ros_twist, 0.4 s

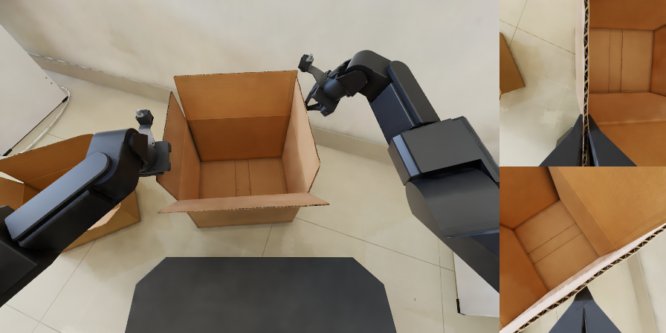R 668 -131 414, 24 46 -86, 87 -49 -2, 0. L 495 238 385, 32 -8 -95, 6 -99 11, 4. Base. Camera 219 26 863, 50 0 -87, 0 -100 0

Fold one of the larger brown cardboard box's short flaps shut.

right_twist: {linear: {x: -0.012, y: 0.255, z: -0.103}, angular: {x: 0.05, y: -0.14, z: 0.08}}
right_gripper: {position: 0.000}
left_twist: {linear: {x: 0.000, y: 0.000, z: 0.000}, angular: {x: 0.00, y: 0.00, z: 0.00}}
left_gripper: {position: 0.000}
cmd_vel: {linear: {x: 0.000, y: 0.000}, angular: {z: 0.000}}
